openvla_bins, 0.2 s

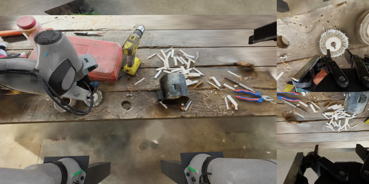R 351 -141 379, -1 -11 99, -100 0 -1, 88. L -243 -3 673, -2 42 91, -99 -16 5, 40. Camera 698, 2 -42 -91

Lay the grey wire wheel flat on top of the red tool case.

128 128 128 128 128 128 255 128 133 139 128 128 128 116
